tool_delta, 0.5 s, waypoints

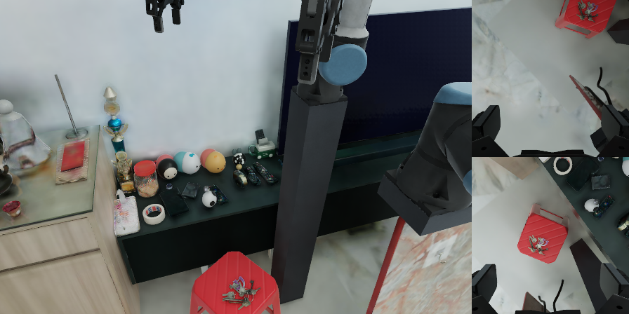R -177 207 869, -3 100 1, 34 0 94, 85. L 109 155 424, 0 100 -1, 42 1 91, 85. Camera 1212, 0 59 81, 100 0 0

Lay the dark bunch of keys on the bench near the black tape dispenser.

R598368707500499491500 L500500500
